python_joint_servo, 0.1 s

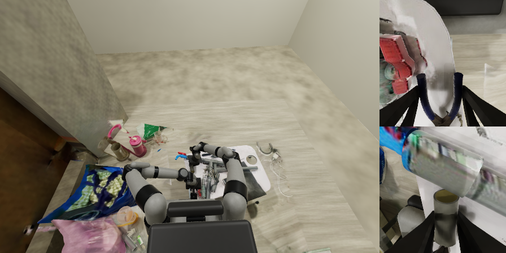R joints -65 10 -92 -55 134 46 19, 405 4 22, -13 33 -94, 12 -93 -34, 28. L joints -62 33 -99 -115 -46 -4 -63, 240 -3 26, 0 0 -100, 3 100 0, 55. Camera -97 3 1147, 62 0 -79, -4 -100 -3
right.servo_j([-1.127, 0.168, -1.608, -0.965, 2.336, 0.804, 0.324])
right.gripper.move(0.028)
left.servo_j([-1.077, 0.584, -1.726, -2.008, -0.801, -0.070, -1.092])
left.gripper.move(0.055)

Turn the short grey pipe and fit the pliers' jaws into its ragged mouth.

right.gripper.move(0.012)
left.servo_j([-1.072, 0.575, -1.714, -1.993, -0.790, -0.051, -1.102])
left.gripper.move(0.036)
